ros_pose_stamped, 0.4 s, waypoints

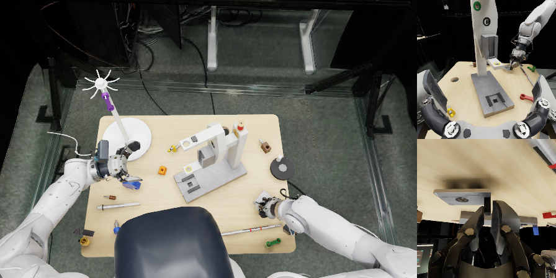R 336 -274 40, 34 35 -87, -72 69 0, 9. L 438 149 249, 13 -96 23, -99 -13 1, 126. Camera 17 -44 1255, 44 -3 -90, -1 -100 2
right_pose: {position: {x: 0.3359, y: -0.2741, z: 0.0403}, orientation: {x: -0.381, y: 0.889, z: 0.099, w: 0.232}}
right_gripper: {position: 0.0087}
left_pose: {position: {x: 0.4378, y: 0.1492, z: 0.2493}, orientation: {x: 0.467, y: -0.407, z: 0.589, w: 0.519}}
left_gripper: {position: 0.1262}

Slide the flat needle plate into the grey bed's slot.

right_pose: {position: {x: 0.3059, y: -0.2768, z: 0.1030}, orientation: {x: -0.413, y: 0.878, z: 0.171, w: 0.170}}
right_gripper: {position: 0.0000}
left_pose: {position: {x: 0.4380, y: 0.1494, z: 0.2495}, orientation: {x: 0.467, y: -0.407, z: 0.589, w: 0.519}}
